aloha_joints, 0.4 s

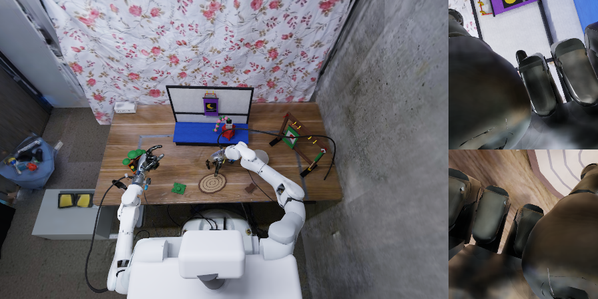R joints -8 -33 -65 -87 -18 -3 52, 497 17 48, -50 15 -85, -80 -46 39, 68, tips -6 -133 242, -6 -214 242, 9 -149 145, 31 -152 139, 49 -153 126. L joints 81 30 -16 -113 -38 6 -12, 520 284 252, 42 -88 23, 84 28 -47, 72, tips -41 132 229, -42 217 227, -17 158 128, 3 162 122, 21 171 111. Camera -80 -21 1379, 48 -2 -88, -2 -100 1
[1.408, 0.522, -0.272, -1.975, -0.664, 0.102, -0.215, 0.75, -0.041, 0.132, 0.229, -0.042, 0.217, 0.227, -0.017, 0.158, 0.128, 0.003, 0.162, 0.122, 0.021, 0.171, 0.111, -0.137, -0.584, -1.129, -1.526, -0.314, -0.045, 0.906, 0.71, -0.006, -0.133, 0.242, -0.006, -0.214, 0.242, 0.009, -0.149, 0.145, 0.031, -0.152, 0.139, 0.049, -0.153, 0.126]

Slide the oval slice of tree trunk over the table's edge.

[1.408, 0.522, -0.272, -1.975, -0.664, 0.102, -0.215, 0.77, -0.041, 0.132, 0.229, -0.042, 0.217, 0.227, -0.017, 0.158, 0.128, 0.003, 0.162, 0.122, 0.021, 0.171, 0.111, -0.131, -0.554, -1.150, -1.477, -0.315, -0.022, 0.911, 0.74, -0.006, -0.133, 0.242, -0.006, -0.214, 0.242, 0.009, -0.149, 0.145, 0.031, -0.152, 0.139, 0.049, -0.153, 0.126]
